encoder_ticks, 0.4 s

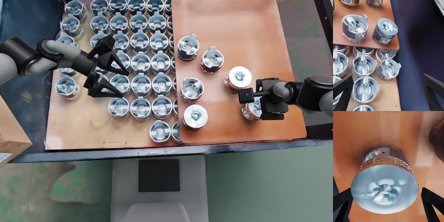R joints -84 64 -109 -90 14 10 -46, 336 -363 170, -4 -2 -100, 100 -1 -4, 88. L joints -75 52 -89 -85 63 1 -72, 378 93 278, -31 -81 -50, -90 9 42, 89. Camera 168 -23 810, 23 -2 -97, -2 -100 2
1095,2779,813,1023,2203,2163,1520,88,1195,2639,1033,1085,2765,2064,1231,89

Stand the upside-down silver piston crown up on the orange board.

965,2848,817,1003,2204,2114,1383,90,1195,2639,1033,1085,2765,2064,1231,90
